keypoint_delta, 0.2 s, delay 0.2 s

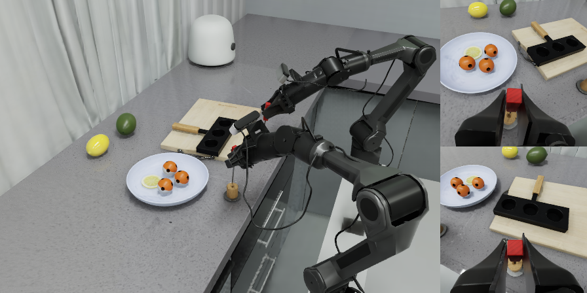R 134 609 1085, -80 59 -1, 1 3 100, 13. L 36 612 865, -53 60 59, 74 -1 68, 13. Camera 747, 0 56 83, 100 0 0

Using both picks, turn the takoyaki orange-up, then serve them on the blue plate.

R495509498504507513504506488 L498509505493508485512507503
